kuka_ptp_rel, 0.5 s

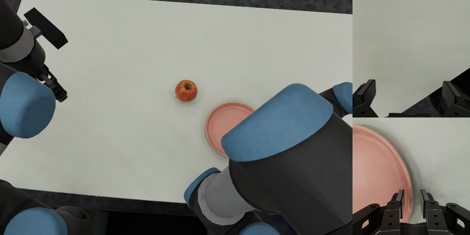R joints -228 -85 137 -125 -76 -50, 353 -348 32, 1 36 -93, 0 -93 -36, 22. L joints -203 -117 116 -89 -91 17, 326 253 309, 0 -2 -100, -64 -77 2, 85. Camera 41 -49 890, 36 1 -93, 6 -100 2

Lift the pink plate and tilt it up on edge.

R: PTP_REL {A1 0.03, A2 0.04, A3 -0.05, A4 0.00, A5 0.01, A6 0.03}
R: GRIP(20.1)
